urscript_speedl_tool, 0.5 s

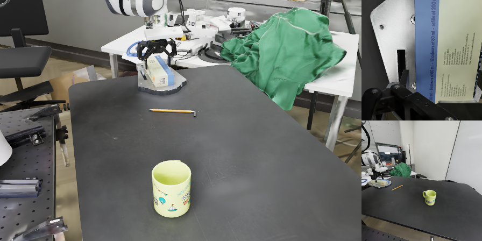R -91 532 1257, 0 100 -1, -95 0 -31, 88. Camera 585, 0 53 85, 100 0 0

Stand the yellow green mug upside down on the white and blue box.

speedl(in_tool([0.229, 0.050, -0.112, 0.07, -0.33, 0.84]), a=5)
rq_move(1)
